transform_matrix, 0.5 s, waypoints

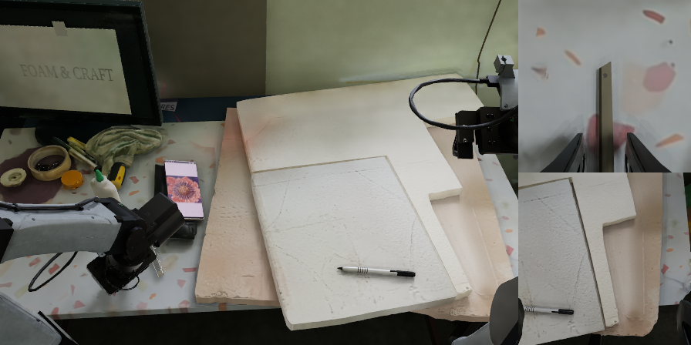R 280 -348 301, 46 2 -89, 2 -100 -2, 98. L 204 260 21, 30 36 -88, 77 -64 -1, 28. Camera -266 -30 844, 66 4 -75, 5 -100 0
right matrix: 0.886 0.018 0.463 0.280 0.007 -1.000 0.024 -0.348 0.463 -0.018 -0.886 0.301; gripper: 0.098
left matrix: 0.567 0.769 0.295 0.204 0.678 -0.639 0.363 0.260 0.468 -0.006 -0.884 0.021; gripper: 0.028

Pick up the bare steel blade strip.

right matrix: 0.886 0.018 0.463 0.280 0.007 -1.000 0.024 -0.348 0.464 -0.018 -0.886 0.301
left matrix: 0.570 0.769 0.290 0.203 0.678 -0.639 0.364 0.261 0.465 -0.011 -0.885 0.010
